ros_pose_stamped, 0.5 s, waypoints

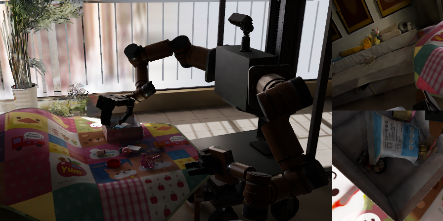R 573 -236 90, 16 33 -93, -97 -10 -20, 61, tips -94 -71 151, -110 -134 155, -85 -151 153, -37 -90 42, -19 -109 34. L 429 512 100, 91 2 -40, 16 -94 31, 151, tips -95 46 167, -184 208 114, -159 232 111, -37 91 42, -19 109 34. Camera 942 1615 843, -32 -88 -34, -94 34 0
right_pose: {position: {x: 0.5730, y: -0.2363, z: 0.0905}, orientation: {x: -0.741, y: 0.646, z: 0.049, w: 0.179}}
right_gripper: {position: 0.0610}
right_thumb: {thumb_x: -0.0935, thumb_y: -0.0714, thumb_z: 0.1510}
right_index: {index_x: -0.1103, index_y: -0.1340, index_z: 0.1555}
right_middle: {middle_x: -0.0850, middle_y: -0.1510, middle_z: 0.1531}
right_ring: {ring_x: -0.0372, ring_y: -0.0901, ring_z: 0.0422}
right_little: {little_x: -0.0190, little_y: -0.1089, little_z: 0.0343}
left_pose: {position: {x: 0.4292, y: 0.5124, z: 0.1004}, orientation: {x: 0.824, y: 0.153, z: 0.539, w: 0.089}}
left_gripper: {position: 0.1510}
left_thumb: {thumb_x: -0.0947, thumb_y: 0.0463, thumb_z: 0.1669}
left_index: {index_x: -0.1837, index_y: 0.2081, index_z: 0.1144}
left_middle: {middle_x: -0.1594, middle_y: 0.2315, middle_z: 0.1110}
left_ring: {ring_x: -0.0371, ring_y: 0.0906, ring_z: 0.0424}
left_little: {little_x: -0.0189, little_y: 0.1094, little_z: 0.0340}

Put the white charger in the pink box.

right_pose: {position: {x: 0.5732, y: -0.2365, z: 0.1452}, orientation: {x: -0.741, y: 0.646, z: 0.048, w: 0.179}}
right_gripper: {position: 0.0896}
right_thumb: {thumb_x: -0.0934, thumb_y: -0.0646, thumb_z: 0.1564}
right_index: {index_x: -0.1329, index_y: -0.1598, index_z: 0.1524}
right_middle: {middle_x: -0.1078, middle_y: -0.1791, middle_z: 0.1504}
right_ring: {ring_x: -0.0373, ring_y: -0.0904, ring_z: 0.0426}
right_little: {little_x: -0.0187, little_y: -0.1089, little_z: 0.0352}
left_thumb: {thumb_x: -0.0943, thumb_y: 0.0461, thumb_z: 0.1670}
left_index: {index_x: -0.1837, index_y: 0.2080, index_z: 0.1145}
left_little: {little_x: -0.0190, little_y: 0.1095, little_z: 0.0338}
